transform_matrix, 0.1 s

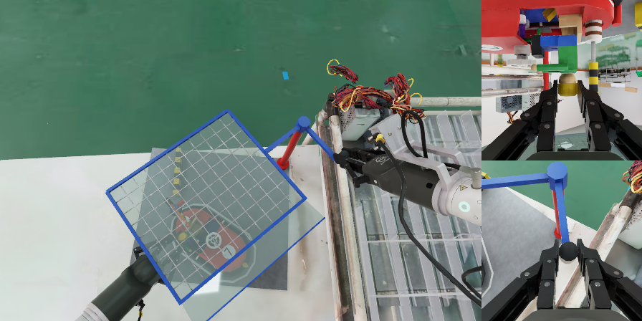R 686 -217 325, 54 35 -76, 55 -83 1, 20. L 514 147 144, 70 -55 -45, 62 78 1, 22. Camera 447 23 918, 34 -3 -94, 3 -100 4
right matrix: 0.635 0.554 0.539 0.686 0.427 -0.832 0.354 -0.217 0.644 0.005 -0.765 0.325; gripper: 0.020
left matrix: -0.348 0.621 0.702 0.514 0.290 0.784 -0.549 0.147 -0.892 0.012 -0.453 0.144; gripper: 0.022

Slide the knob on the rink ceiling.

right matrix: 0.637 0.548 0.542 0.689 0.424 -0.836 0.347 -0.221 0.644 0.008 -0.765 0.324; gripper: 0.000
left matrix: -0.348 0.620 0.703 0.514 0.290 0.784 -0.549 0.147 -0.892 0.013 -0.452 0.144; gripper: 0.000
